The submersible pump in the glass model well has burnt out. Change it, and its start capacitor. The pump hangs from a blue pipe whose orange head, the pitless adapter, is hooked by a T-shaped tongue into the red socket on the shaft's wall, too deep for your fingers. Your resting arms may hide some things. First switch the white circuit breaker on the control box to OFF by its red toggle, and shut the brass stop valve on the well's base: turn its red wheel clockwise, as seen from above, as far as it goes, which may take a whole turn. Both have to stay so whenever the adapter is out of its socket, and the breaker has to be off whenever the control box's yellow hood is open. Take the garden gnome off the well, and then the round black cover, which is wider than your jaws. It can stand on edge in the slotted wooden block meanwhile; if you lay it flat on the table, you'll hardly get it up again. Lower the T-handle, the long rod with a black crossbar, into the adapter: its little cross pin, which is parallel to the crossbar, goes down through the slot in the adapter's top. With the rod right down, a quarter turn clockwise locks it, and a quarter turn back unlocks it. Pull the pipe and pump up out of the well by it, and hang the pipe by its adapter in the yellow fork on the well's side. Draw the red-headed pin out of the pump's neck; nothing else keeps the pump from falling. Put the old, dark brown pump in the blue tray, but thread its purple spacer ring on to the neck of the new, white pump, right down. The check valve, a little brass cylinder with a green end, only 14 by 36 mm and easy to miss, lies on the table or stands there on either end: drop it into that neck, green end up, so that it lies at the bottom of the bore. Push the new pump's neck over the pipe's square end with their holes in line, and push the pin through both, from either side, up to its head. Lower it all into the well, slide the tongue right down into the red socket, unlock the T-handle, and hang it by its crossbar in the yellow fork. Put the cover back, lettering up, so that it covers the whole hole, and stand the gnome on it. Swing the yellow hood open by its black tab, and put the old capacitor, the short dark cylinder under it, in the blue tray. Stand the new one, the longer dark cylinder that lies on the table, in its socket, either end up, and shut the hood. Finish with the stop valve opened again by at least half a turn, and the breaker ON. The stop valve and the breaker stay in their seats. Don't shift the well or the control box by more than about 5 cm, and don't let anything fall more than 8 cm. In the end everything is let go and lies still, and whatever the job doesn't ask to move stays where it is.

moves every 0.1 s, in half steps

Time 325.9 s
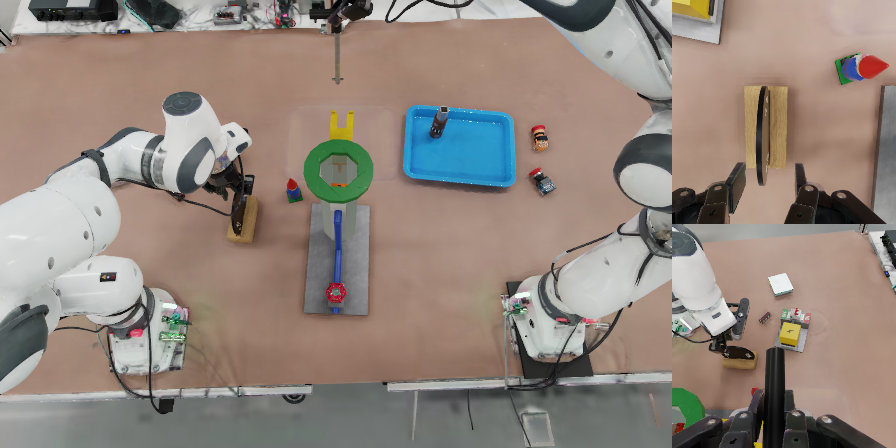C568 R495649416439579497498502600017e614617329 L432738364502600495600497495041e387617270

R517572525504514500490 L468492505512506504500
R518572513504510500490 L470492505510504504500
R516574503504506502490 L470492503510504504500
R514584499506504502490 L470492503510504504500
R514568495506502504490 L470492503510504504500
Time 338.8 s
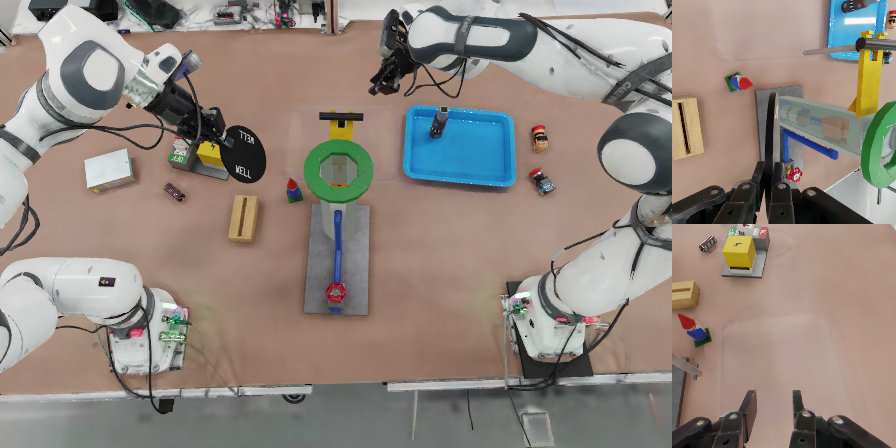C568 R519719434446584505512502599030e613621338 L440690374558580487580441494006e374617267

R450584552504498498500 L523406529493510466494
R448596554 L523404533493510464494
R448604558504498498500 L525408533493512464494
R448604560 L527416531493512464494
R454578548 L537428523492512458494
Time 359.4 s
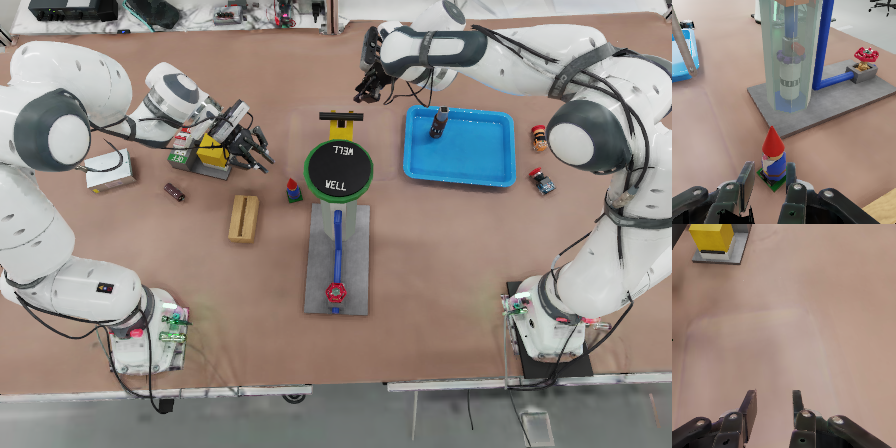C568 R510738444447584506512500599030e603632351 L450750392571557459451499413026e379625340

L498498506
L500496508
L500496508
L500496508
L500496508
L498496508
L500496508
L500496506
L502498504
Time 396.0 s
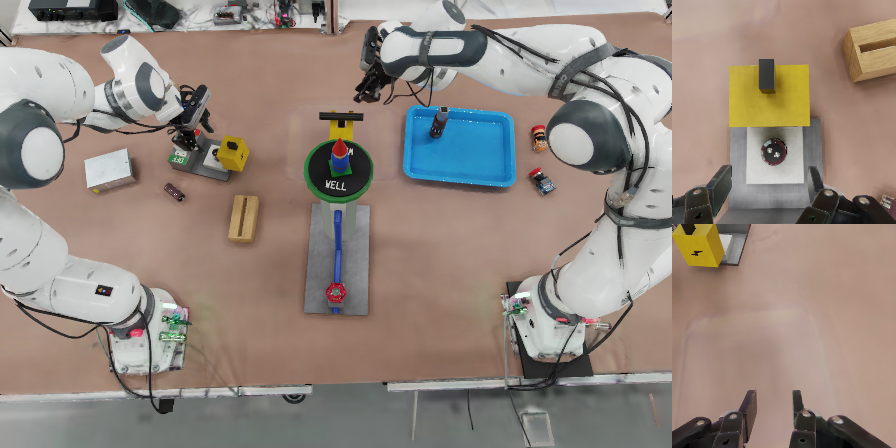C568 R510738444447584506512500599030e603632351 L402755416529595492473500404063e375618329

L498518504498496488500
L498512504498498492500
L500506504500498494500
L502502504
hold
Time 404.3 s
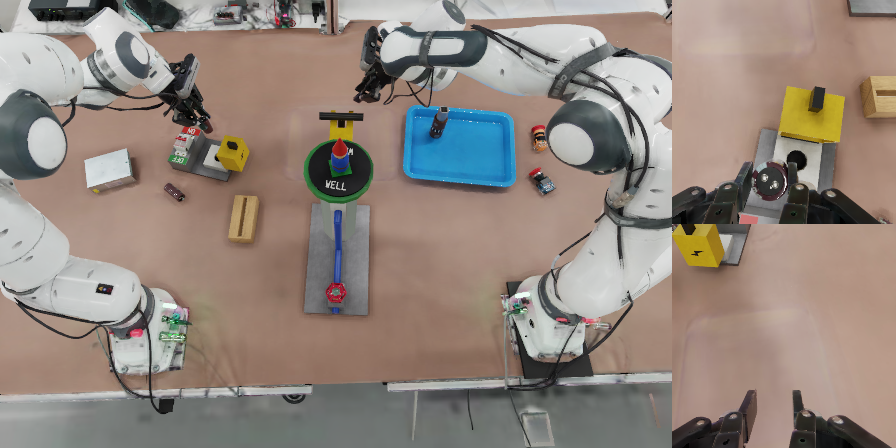C568 R510738444447584506512500599030e603632351 L404744426541590488494490401029e374620333

L538492553482470491490
L550492560480466489490
L560488562478462487490
L574486565475456485490
L580486565473452485490
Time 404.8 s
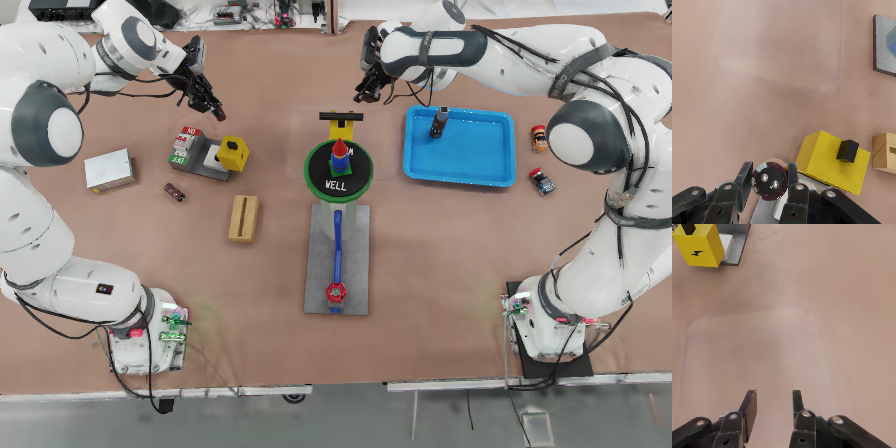C568 R510738444447584506512500599030e603632351 L414741435550586487515476404029e376624340

L586492557473452485490
L590498549471452485490
L595504539471452483490
L597508532471450483490
L597512524473450485490
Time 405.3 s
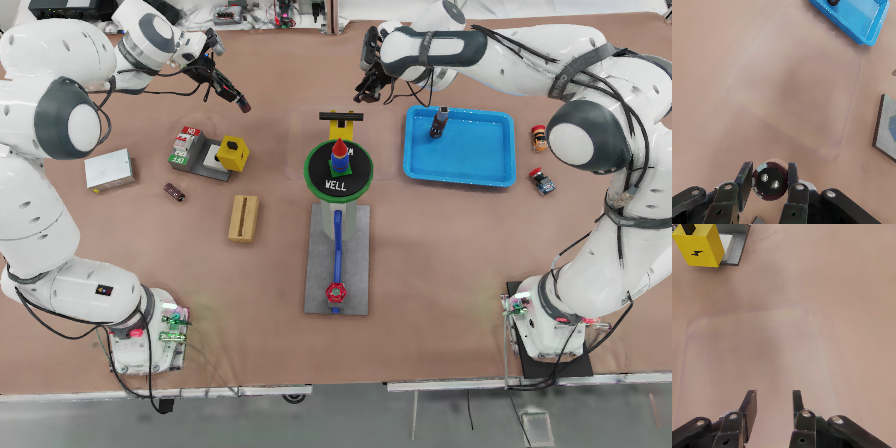C568 R510738444447584506512500599030e603632351 L431741441562577488538457419029e379629346

L597516522474450487490
L569514519482462491490
L569514517482462491490
L571514517480460489490
L555512516484466491490
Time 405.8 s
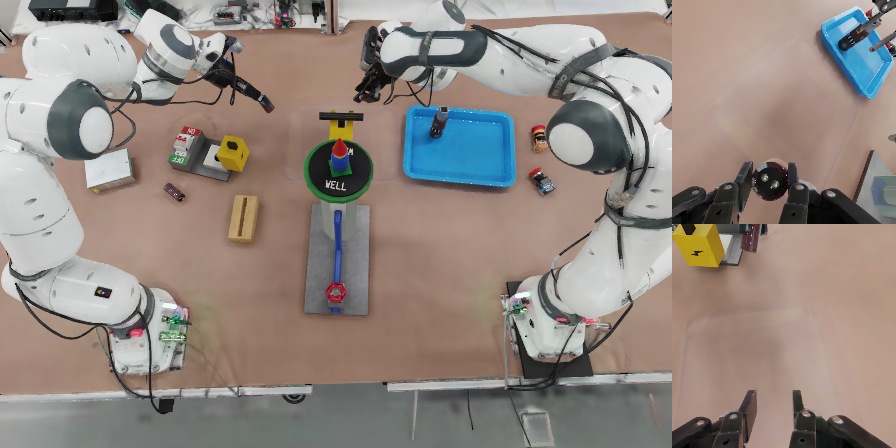C568 R510738444447584506512500599030e603632351 L446743442570571493551443436029e383631349

L564516512482464491490
L572518515480458491490
L558516512484464493490
L566518510482462493490e508510510
L570518509478460491490e510512510
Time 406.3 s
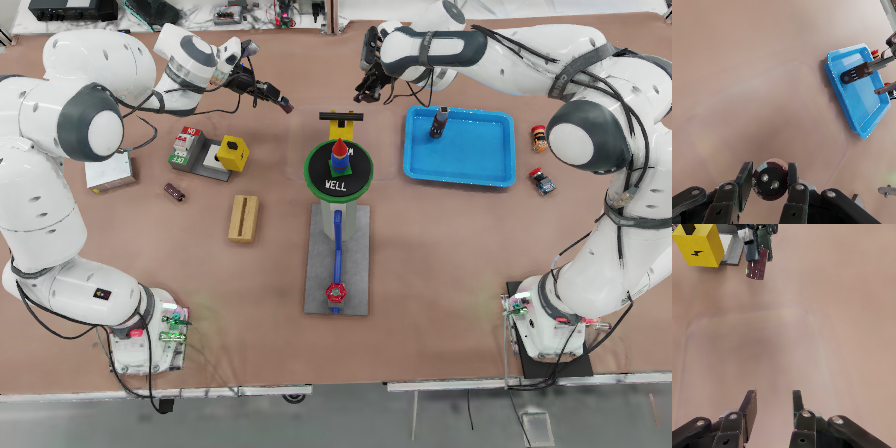C568 R510738444447584506512500599030e603632351 L460745444575567499559433454029e386633350

L554514508482466493490
L558516508482464491490
L564516512480458491490
L552514512484464493490
L562518510480462493490
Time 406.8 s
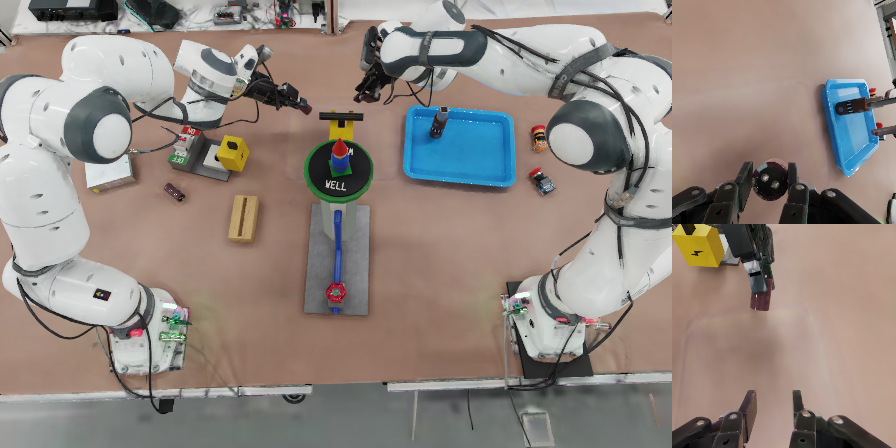C568 R510738444447584506512500599030e603632351 L472748443578562507562425475029e389636352

L570518513478458491490
L555514516482466493490
L559516516482466493490
L555514518482466491490
L555512520484464491490
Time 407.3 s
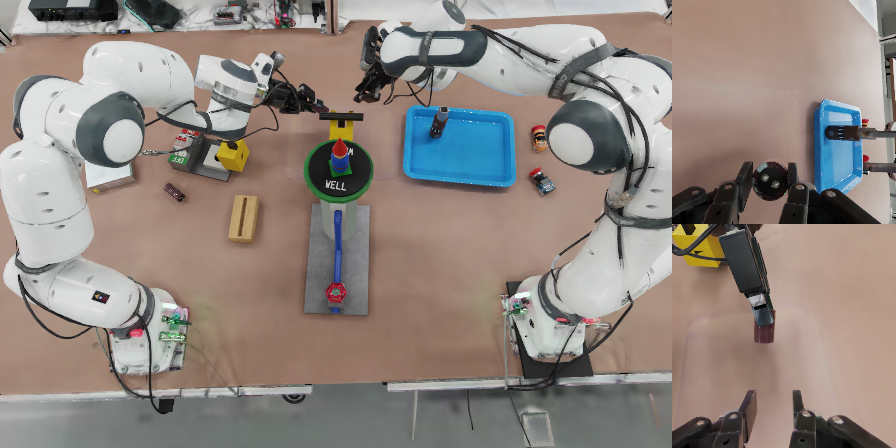C568 R510738444447584506512500599030e603632351 L484750443580559515560420496029e394638353

L537512517488472496490
L533510517488476498490
L527508517490478498490
L525506519490478498490
L521508517492480498490
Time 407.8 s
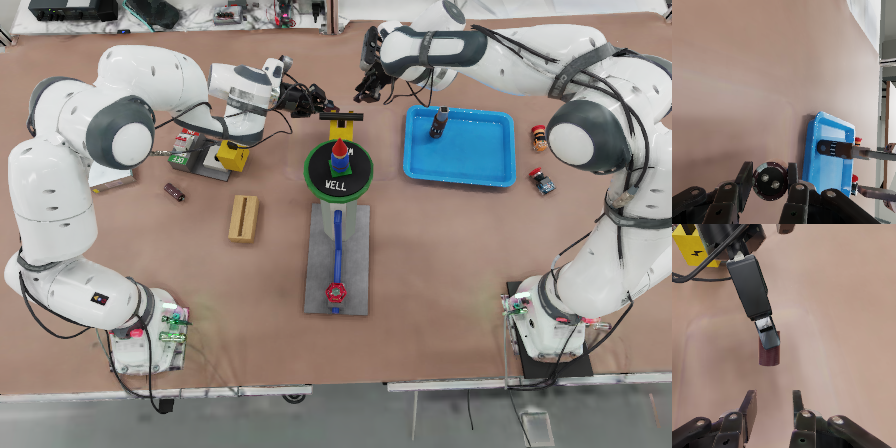C568 R510738444447584506512500599030e603632351 L491751444580557519557418507029e397641354

L519508515492480498490
L517508515492482498490
L516506513494482498490
L516506513494482500490
L512506512494484500490
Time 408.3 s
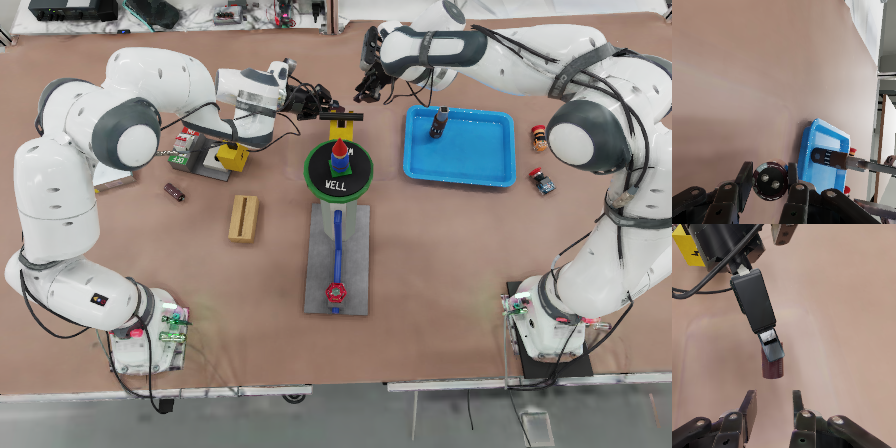C568 R510738444447584506512500599030e603632351 L495752445579556523555417514029e399643354

L508504512496488502490
L502504512498490502490
L498504512498492502490
L496502512498492502490
L496502510498492502490
L496502510498492502490
L496502510498492502490
L496502510498492502490
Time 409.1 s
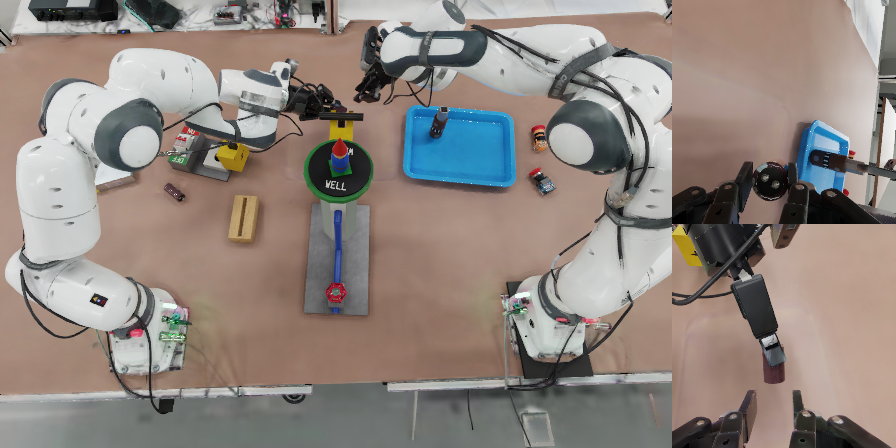C568 R510738444447584506512500599030e603632351 L496752445579557523554418516029e400643354

L496502510498492502490
L498502508498494500490
L498502506
L498502504
L496500504
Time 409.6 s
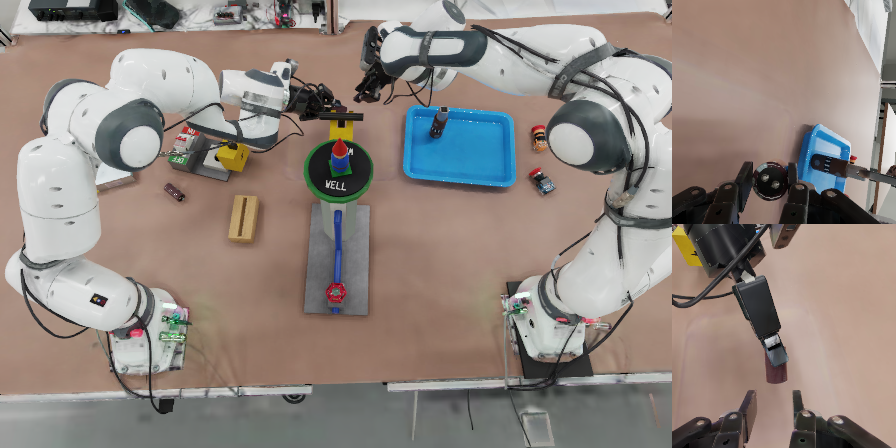C568 R510738444447584506512500599030e603632351 L496753445578557525555418518029e400644355

L496500504
L496498504
L498498504
hold
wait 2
R488522502500500500536
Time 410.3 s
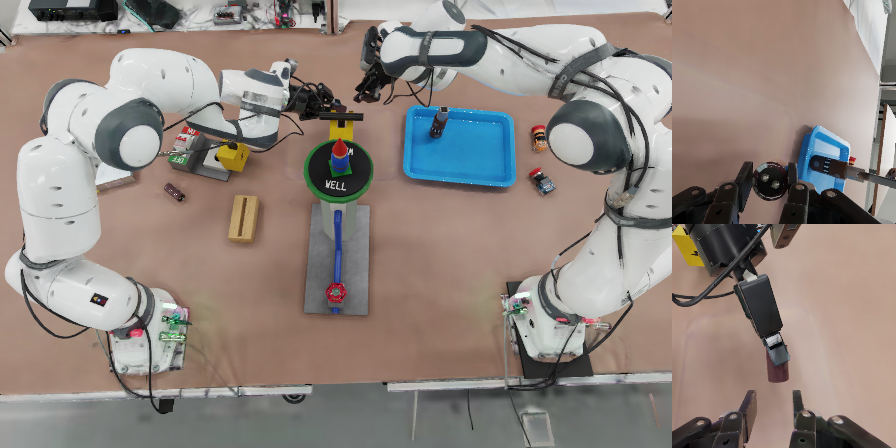C568 R510739444447584506512500599030e603633351 L496753446578557525554418518029e400644355

R476544501500498502536
R462564503500498504535
R454572506502496506522
R460556511502496506510
R463548515502496506500
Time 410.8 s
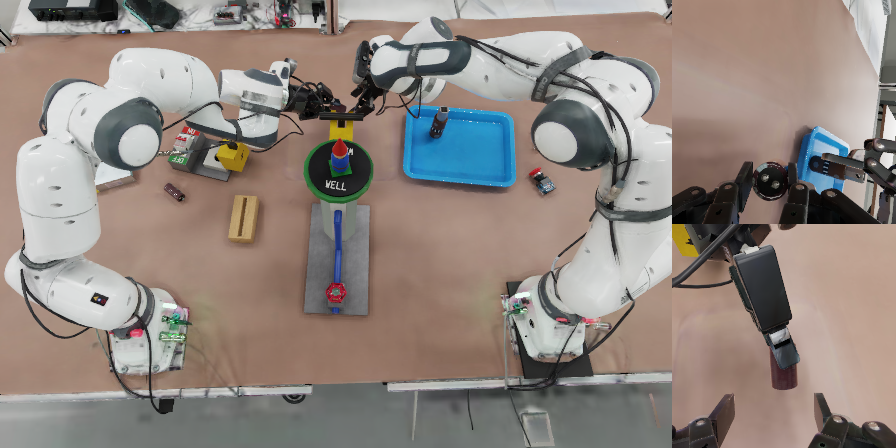C568 R506750443446584505511501599065e600638355 L496753446578557525554418518029e399644355

R467536515502498506500
R468528513502498506500
R474518511
R476516509
R478512509
